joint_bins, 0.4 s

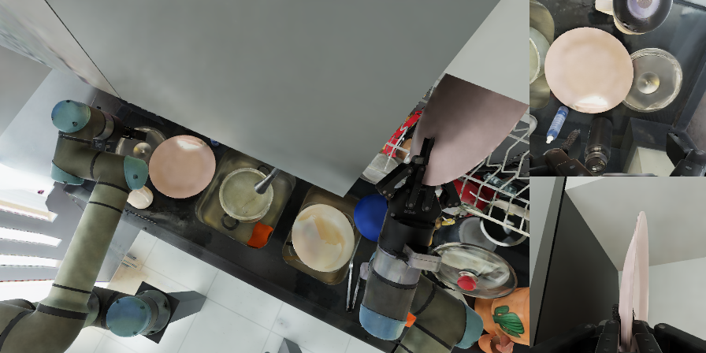R joints 79 -93 85 -208 -69 198, 550 -174 865, 82 21 54, 28 -96 -5, 7. L joints 103 -94 98 -112 -91 1, 493 553 336, 29 6 -96, -21 98 0, 87. Camera 261 -32 1358, 27 13 -95, 43 -90 0

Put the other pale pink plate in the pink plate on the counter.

138 124 156 59 105 117 0 128 128 128 128 128 128 254
